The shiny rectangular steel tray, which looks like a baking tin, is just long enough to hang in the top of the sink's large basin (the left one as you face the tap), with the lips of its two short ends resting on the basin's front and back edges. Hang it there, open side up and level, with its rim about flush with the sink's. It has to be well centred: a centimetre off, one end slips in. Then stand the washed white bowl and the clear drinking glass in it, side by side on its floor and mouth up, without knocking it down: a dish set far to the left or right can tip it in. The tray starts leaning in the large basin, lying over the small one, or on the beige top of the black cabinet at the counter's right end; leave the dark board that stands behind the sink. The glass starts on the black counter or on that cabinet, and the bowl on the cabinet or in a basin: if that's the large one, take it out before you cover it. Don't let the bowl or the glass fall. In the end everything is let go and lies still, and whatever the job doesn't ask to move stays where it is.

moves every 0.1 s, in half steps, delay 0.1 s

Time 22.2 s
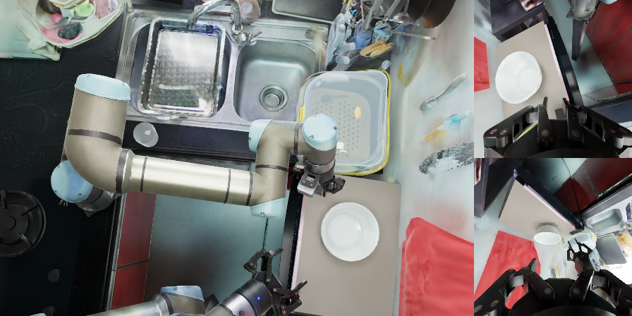C579 R532772240569554548442501582087 L553809287515594470412526540036

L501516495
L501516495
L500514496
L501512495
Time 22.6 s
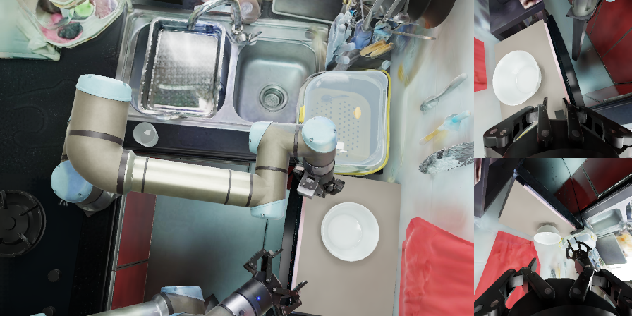C579 R532772240569554548442501582087 L554811286515594470412527540036

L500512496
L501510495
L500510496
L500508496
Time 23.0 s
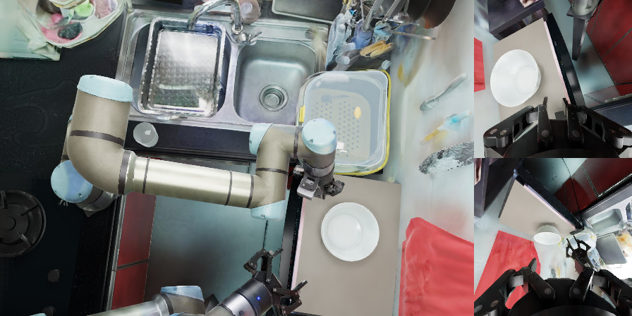C579 R532772240569554548442501582087 L554813286515594470412527540036

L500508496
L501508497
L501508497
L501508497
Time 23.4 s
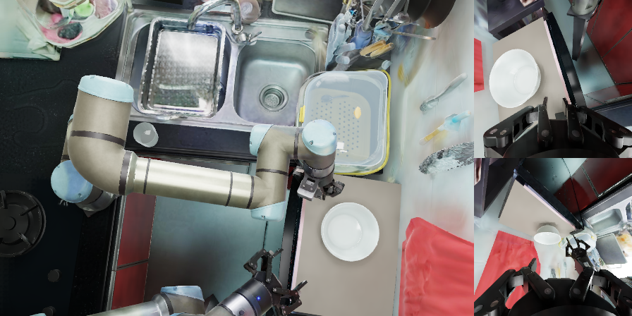C579 R532772240569554548442501582087 L554814285515594470412527540036

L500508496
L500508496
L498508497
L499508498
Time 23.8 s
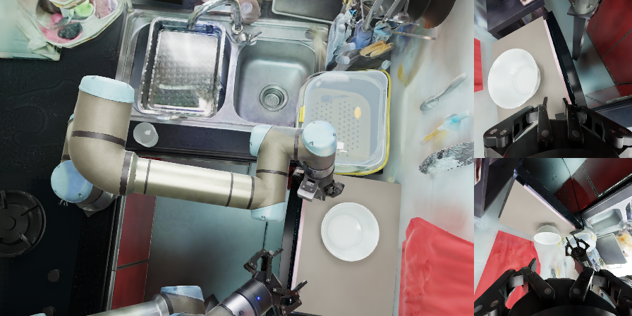C579 R532772240569554548442501582087 L554815285515594470412527540036

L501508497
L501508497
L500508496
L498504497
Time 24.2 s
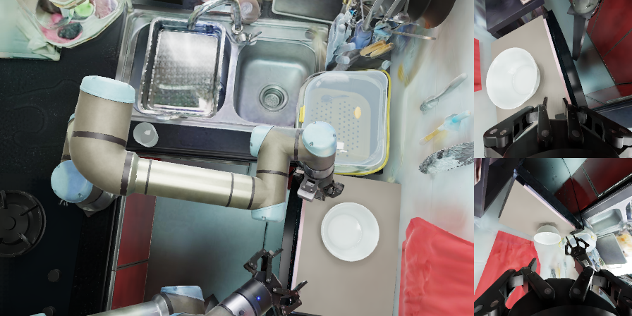C579 R532772240569554548442501582087 L554816285515594470412526540036

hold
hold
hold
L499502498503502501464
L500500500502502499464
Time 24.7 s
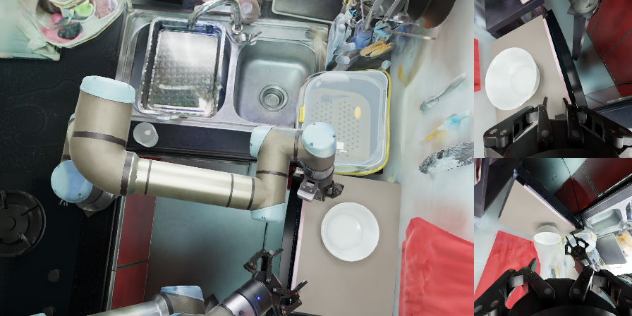C579 R532772240569554548442501582087 L554816285514594470412526540035

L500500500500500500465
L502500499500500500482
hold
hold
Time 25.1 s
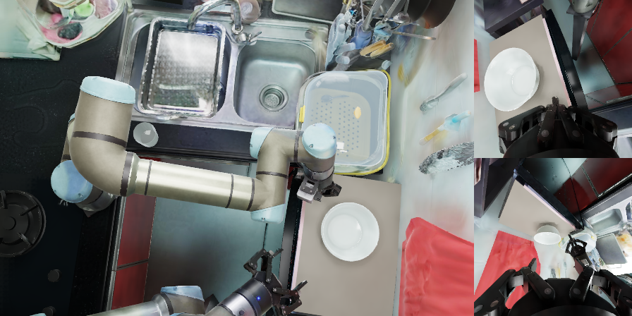C579 R532772240569554548442501582087 L554816285514595471413526541000

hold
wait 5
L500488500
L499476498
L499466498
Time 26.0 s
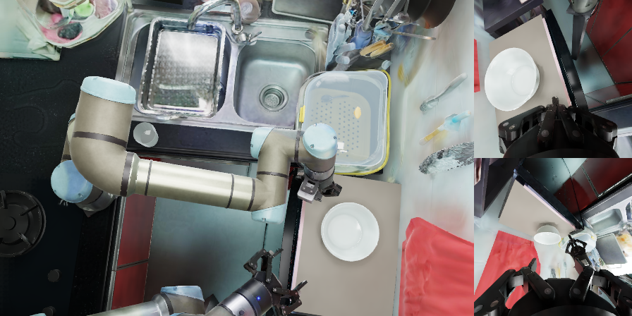C579 R532772240569554548442501582087 L554816285514595471413526541000

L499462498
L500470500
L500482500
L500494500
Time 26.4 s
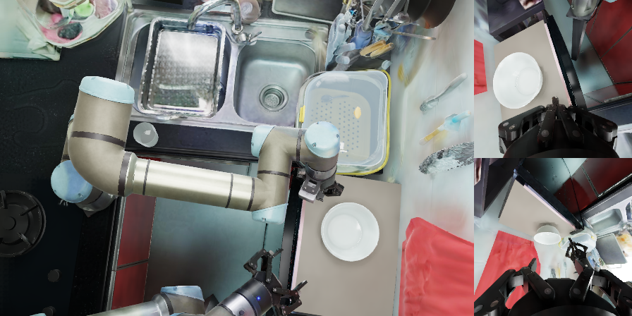C579 R532772240569554548442501582087 L554810284514595471413525541000

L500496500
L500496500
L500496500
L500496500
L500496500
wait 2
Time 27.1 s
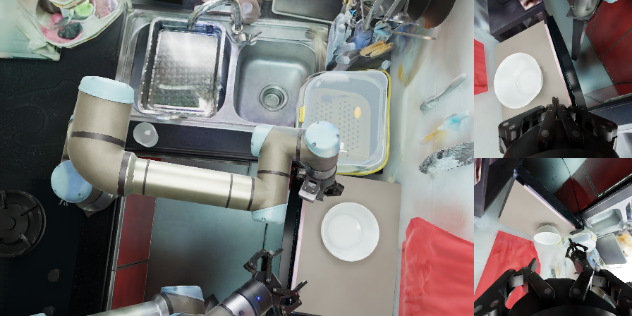C579 R532772240569554548442501582087 L554810284514595471413526541000

hold
hold
L505492493500506500536
L510482485500514500536
L514478480501520502534
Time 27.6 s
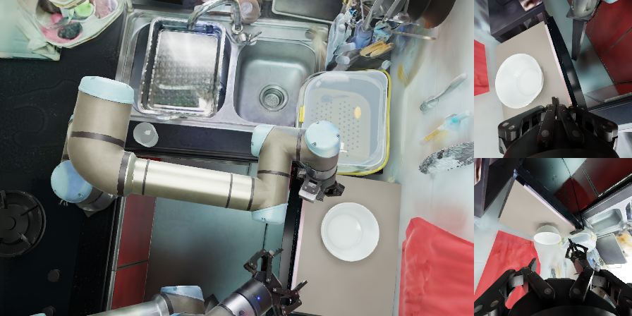C579 R532772240569554548442501582087 L555809284514595471414526543008

L510488485501514502521
L509494488501512502507
L506500490500510500500
L507498489500512500500
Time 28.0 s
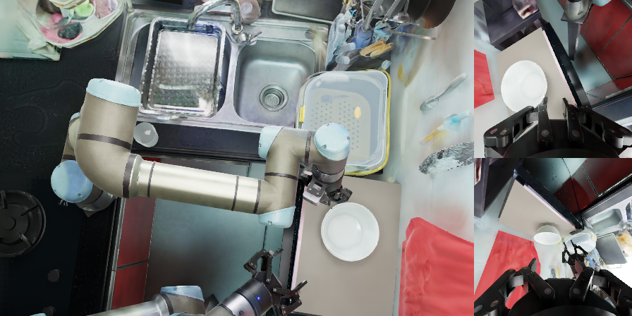C579 R532772240569554548442501582087 L557805281511595470418526551035

L506500490498510501500
L507498489499510503500
L506500490499508503500
L505500493501508502500
